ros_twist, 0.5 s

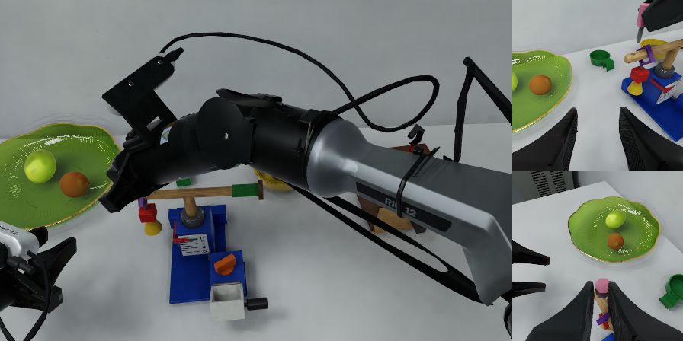R 370 186 176, 39 70 -60, 87 -50 -1, 12. L 310 274 113, 84 -39 -37, -42 -91 0, 37. Camera 8 25 540, 69 0 -72, -3 -100 -3

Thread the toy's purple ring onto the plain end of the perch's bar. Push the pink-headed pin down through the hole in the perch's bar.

right_twist: {linear: {x: 0.002, y: 0.001, z: -0.005}, angular: {x: 0.00, y: 0.00, z: 0.00}}
right_gripper: {position: 0.006}
left_twist: {linear: {x: 0.000, y: 0.001, z: 0.000}, angular: {x: 0.00, y: 0.00, z: 0.00}}
left_gripper: {position: 0.038}
